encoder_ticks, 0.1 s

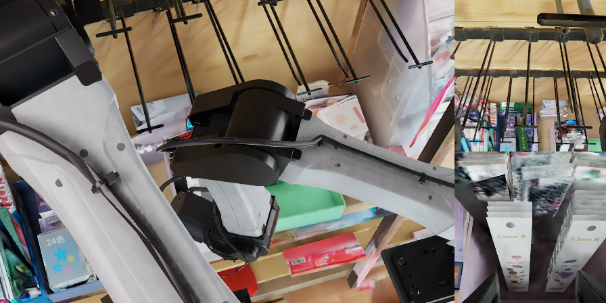R joints 58 169 63 43 38 46, 281 66 248, 71 -2 -71, 2 -100 4, 56. L joints 19 52 66 -47 15 10, 279 242 825, 84 2 -54, 2 -100 1, 98. Camera -146 162 1227, 46 -13 -88, -27 -96 0
2706,3969,2769,2534,2476,2574,56,2270,2645,2796,1510,2224,2161,98

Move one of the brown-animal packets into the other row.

2709,3954,2813,2499,2489,2597,58,2270,2645,2796,1510,2224,2161,98
